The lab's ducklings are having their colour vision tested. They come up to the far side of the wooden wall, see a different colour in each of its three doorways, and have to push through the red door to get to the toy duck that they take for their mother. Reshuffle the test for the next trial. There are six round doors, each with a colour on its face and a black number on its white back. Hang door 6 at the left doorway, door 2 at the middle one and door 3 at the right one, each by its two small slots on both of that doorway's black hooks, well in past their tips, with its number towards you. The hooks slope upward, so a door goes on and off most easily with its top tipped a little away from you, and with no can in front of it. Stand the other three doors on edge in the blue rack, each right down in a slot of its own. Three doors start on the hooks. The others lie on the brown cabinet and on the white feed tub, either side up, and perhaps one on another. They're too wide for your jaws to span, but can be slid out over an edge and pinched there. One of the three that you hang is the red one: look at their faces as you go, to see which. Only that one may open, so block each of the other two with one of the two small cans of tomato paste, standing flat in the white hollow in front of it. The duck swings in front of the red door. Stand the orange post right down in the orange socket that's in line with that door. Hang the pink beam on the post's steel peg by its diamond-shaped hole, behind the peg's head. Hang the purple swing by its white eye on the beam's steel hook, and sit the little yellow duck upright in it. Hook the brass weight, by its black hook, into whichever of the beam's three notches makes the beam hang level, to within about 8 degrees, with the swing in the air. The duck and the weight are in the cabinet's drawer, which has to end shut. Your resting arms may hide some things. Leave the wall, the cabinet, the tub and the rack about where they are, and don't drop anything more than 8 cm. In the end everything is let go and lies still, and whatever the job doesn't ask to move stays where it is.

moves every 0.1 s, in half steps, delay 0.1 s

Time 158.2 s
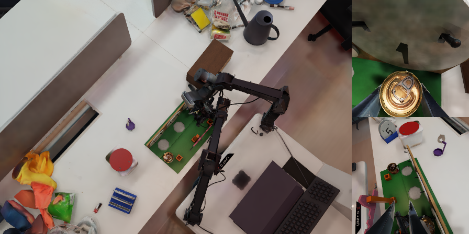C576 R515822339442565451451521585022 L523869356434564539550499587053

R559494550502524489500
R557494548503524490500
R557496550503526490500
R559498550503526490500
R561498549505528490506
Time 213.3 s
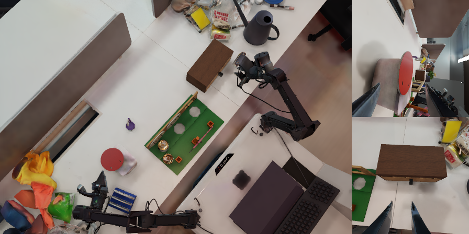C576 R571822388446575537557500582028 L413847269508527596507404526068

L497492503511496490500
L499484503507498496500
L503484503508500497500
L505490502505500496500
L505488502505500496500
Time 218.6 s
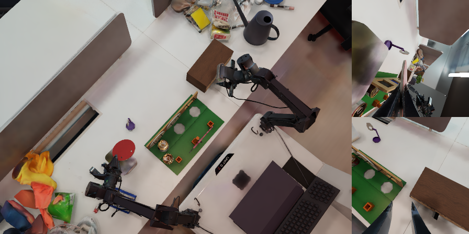C576 R545818373426567507508499600028 L432832290510537592475411538004

R443482464505462509500 L548492535485494482497
R445480464507462508500 L546492535486496484497
R445480464507464508500 L546494535486496484497
R447482463504464507500 L548498535485496482497
R447484463504462507500 L548498536485496482497
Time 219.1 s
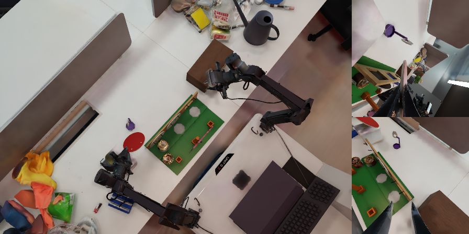C576 R532815365424563488480495598028 L443831299514546588462420547004

R449484462504462505500 L548498536487496481497
R451486462504464505500 L546498535485496482497
R450486460502464506500 L546496535485496482497
R450486460502464506500 L546496537485494482497
R450486460501464504500 L546494537486494484497
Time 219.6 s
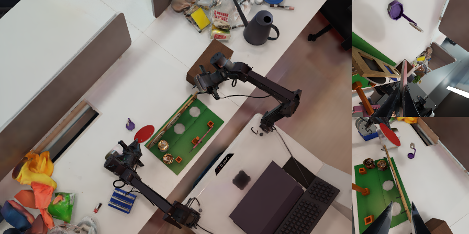C576 R519812357427561469454490588028 L455831308521553582451433556004

R453488461501464504500 L544494538486496484497
R453490461501464504500 L543494538486496484497
R455490460501466504500 L543496538486496484497
R455488460501466504500 L544502538485494482497
R476492472499478503500 L544502538483494482497
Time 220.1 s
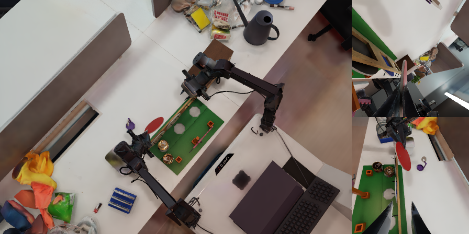C576 R505809349437560451431486571028 L468830319527559576442447562004

R497498484497490499500 L543500538483496482497
R506496492 L543500538483496480497
R502496493 L544500536483496480497
R502498495 L544498536483496480497
R502496495 L544496538483496480497
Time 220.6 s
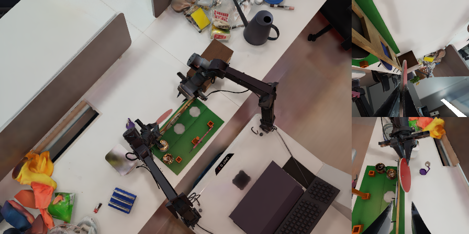C576 R504809348439560448428486568028 L479829328535564569435464567004

R502496495 L541496535483494482497
L535498528484496484497
L526498521487496487497
L514500510491496492497
L513500508492496494497
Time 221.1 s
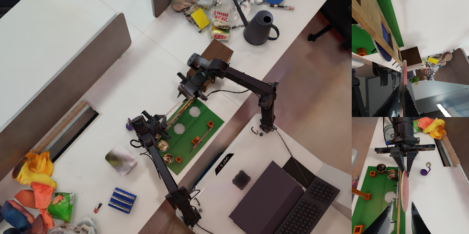C576 R504809347440560447428487568028 L487828335541566563430478569004

L512498511494498496497
L515498512494498494497
L512498511494498494497
L511498509494498496497
L511498507494498496497
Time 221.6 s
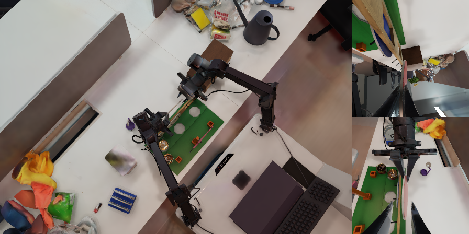C576 R504809347440560447428487568028 L490828338543567561429484569004

L511498509494498496497
L506500506495498498497
hold
hold
hold
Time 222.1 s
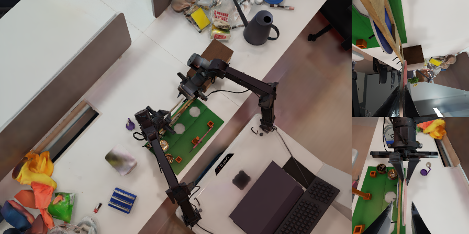C576 R504809347440560447428487568028 L491827339545567559429487569004

hold
R489512493499500503500
R482522485
R477522482
R481514487
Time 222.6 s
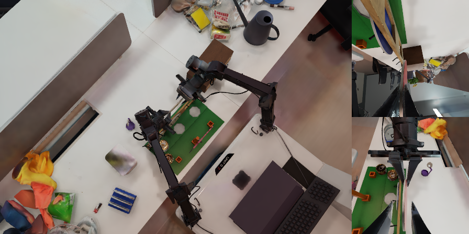C576 R503812345440559446427487567028 L491827339544568559428487568004

R484512495
R486512496
R488514496
R488516496
R489514499
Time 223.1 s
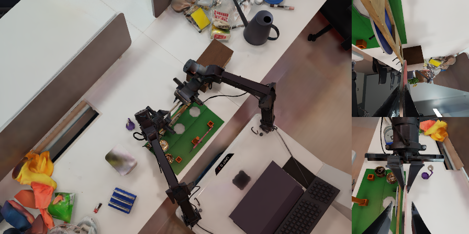C576 R500814342439558446427486567028 L491827339544568559428487568004

R489512499
R489514499
R492512501
R495510504
R496508506
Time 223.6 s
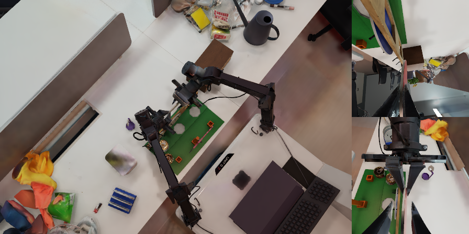C576 R498815341439558446427486567028 L491827339544568559428487568004

R498508505
R498508505500502500472
R498506505500502500472
R497502503500502500485
hold
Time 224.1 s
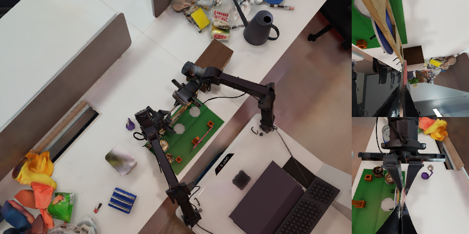C576 R498816342439558446428486568004 L492827339544568559428487569004

hold
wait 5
L500500500502500499522
L500500500502500499522
L501500497499500498516
L503498497
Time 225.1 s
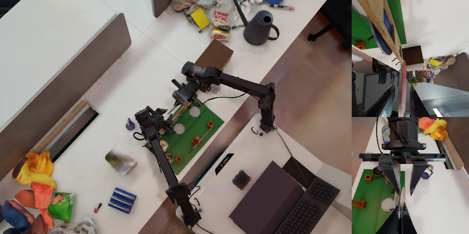C576 R498816342439558447428487568004 L491828339544567560428486568024

L503498497
hold
hold
L487480481
L474460462500502500500
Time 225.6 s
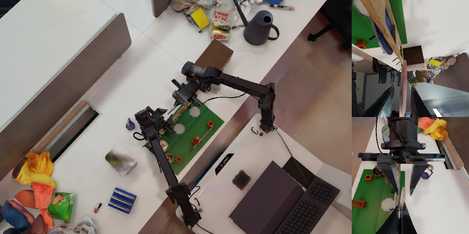C576 R498816342439558447428487568004 L491827339545567559428488568025

L476464466
L491468467502510512500
L500470464499518522500
R523498499489498499496 L508476468498522532500
R546496497476496498496 L516490473498524539500
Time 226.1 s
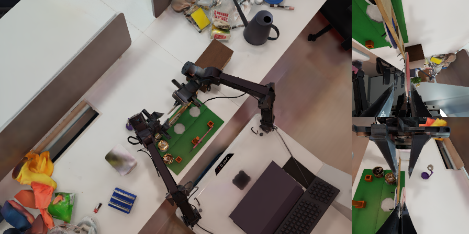C576 R499817341440558445428488568004 L487818331542571556435480573025

R558498495469494496496 L527504480498526539500
R556500491469494496496 L528506482498528539500
R551516493474494492496 L526508485499528540500
R546524499477494489496 L527512487497526541500
R540530505482496489496 L532514487499526540500
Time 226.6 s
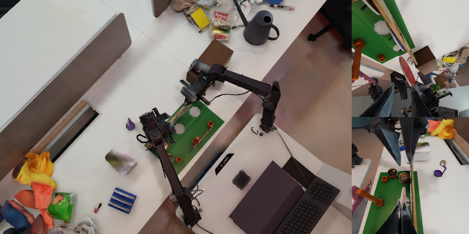C576 R510820342444550434427506568004 L494818328533581549457467584025

R537536509482496489496 L532514489499526540500
R531542511483496489496 L530514494502526542500
R530542513486496490496 L528514497502526542500
R526540514489498491496 L530514496502524542500
R525540517489498491496 L530516496502524542500
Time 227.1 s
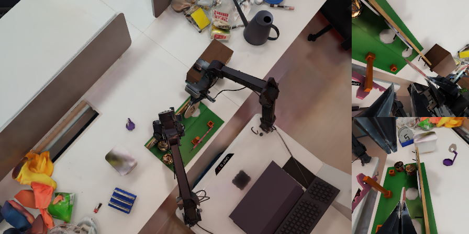C576 R517830346449548428427520565004 L504821325518589543487459590025

R523540518489498493496 L529514499502524542500
R522542520491498492496 L528514501502524544500
R508532518492498496496 L528514501504526543500
R495524516495500498496 L528514501503526541500
R494506506 L524512502503524541500
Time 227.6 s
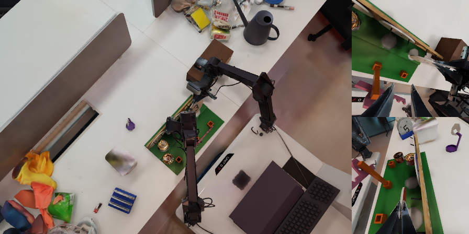C576 R520841352453548426428528564004 L515825324500591541521460589025

R498496501 L525510504502524544500
R502494499 L525508504502524544500
R501494497 L522508503504524543500
R501494497 L520508504504524543500
R501494497 L518504504504524543500
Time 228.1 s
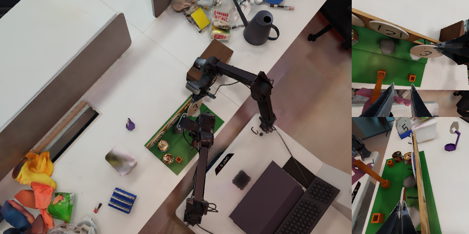C576 R520842352452548426429528564004 L524828324483588544550469581025

R499494498 L519502506504524543500
R499496498 L515500506503522541500
L504498505504514530500
L502498506503512528500
L502498506503512528500
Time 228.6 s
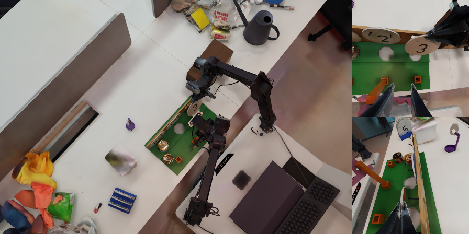C576 R520841352452547426428528564004 L529829324470582549568482571025

L506498504504514530500
L506498504502516531500
L506496504503516533500
L504494505504514530500
L498494505503508522500
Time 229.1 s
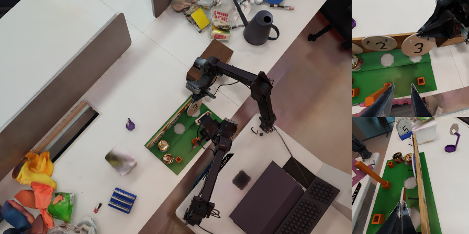C576 R520841352452547426428528564004 L533830324463575554579496561025

L491492505505502513500
L491494503503500509500
L492494503503498508500
L492494503503498508500
L492494503503498508500
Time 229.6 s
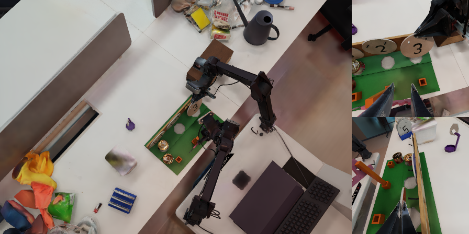C576 R520841352452547426428528564004 L533829325461574555581498559025

L494496502
L496498501
hold
hold
hold
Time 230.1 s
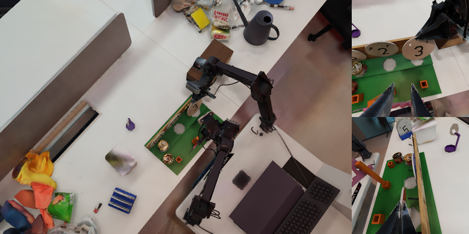C576 R520841352452547426428528564004 L532829325459572556580500560025

R500502506497500503496
R498504511493502504496
R497504510495502504496
R494504508
R494504506
R492506507
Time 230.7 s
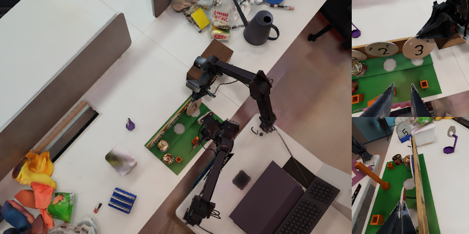C576 R519841354451543425428529564004 L532829325459572556580500560025

R492508507
R496506506
R499502503
hold
hold
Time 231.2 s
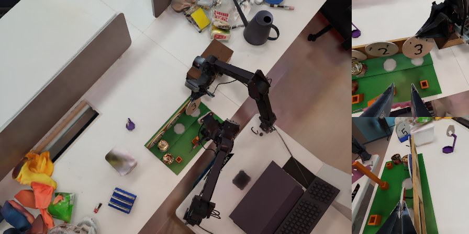C576 R518842354451543425428529564004 L532829325459572556580500560025

hold
R495506504507500508497
R492510507516500516496
R492506507513500514496
R494506506519500519496
R495508504525500525496
R495504504521500518496
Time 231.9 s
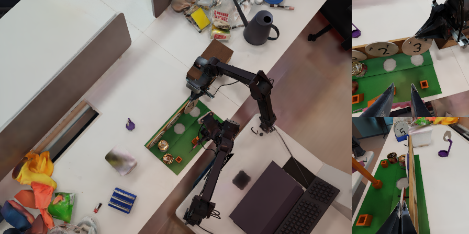C576 R517844355445544428426514565004 L532829325459572556580500560025

R496504506513502506496
R499506503
R501504502
hold
hold
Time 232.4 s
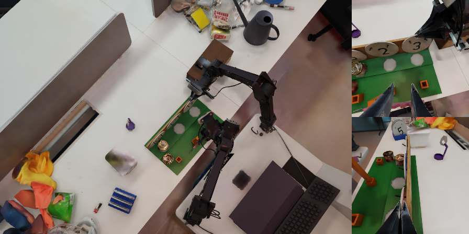C576 R517844356442545432426506567004 L532829325459572556580500560025

hold
hold
hold
hold
R500500500500500500515
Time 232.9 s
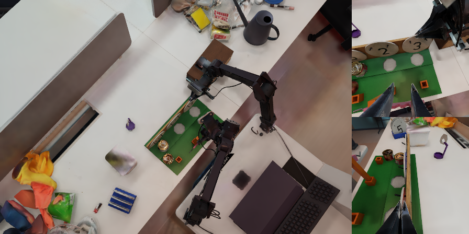C576 R517845356442546432426505567004 L532829325459572556580500560025

R500500500500500500515
R500500500500498500512
hold
hold
hold
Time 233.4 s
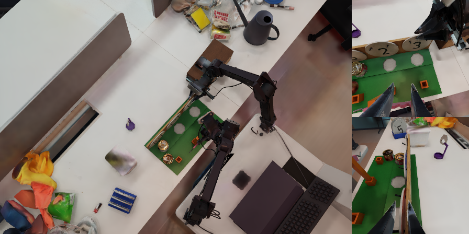C576 R517844356443546432426505567018 L532829325459572556580500560025

hold
R512492517 L482496491505512496500
R527480531 L464492481510524492500
R535470528500510494500 L459484478516532490500
R535466516498518488500 L466484480520536491500
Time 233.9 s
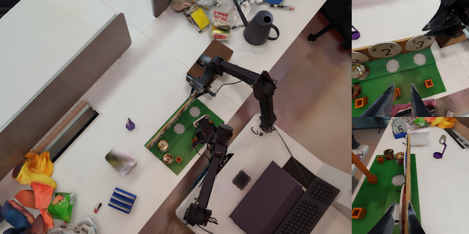C576 R520842360442547433427506568018 L525828320466570563586495552025

R526464495499526479500 L471496478519540494500
R520466483500532475500 L471498478521540495500
R514472478501536472500 L475502477524540496500
R508474474499538473500 L479504475527540497500
R507480472499538473500 L482508472527540499500
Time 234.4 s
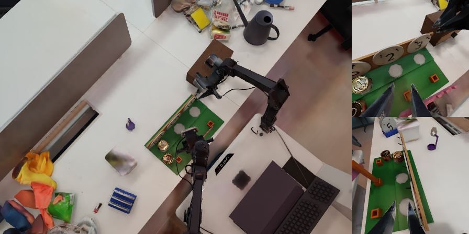C576 R525833356438558447446517582018 L515830312488561579595486526025

R509480470501538472500 L484510472527540499500
R507482466501540472500 L488512472528540501500
R509484463502540474500 L490514472530540502500
R507486459502540474505 L494518470531538504500
R505488458502540474505 L496518470532538506500
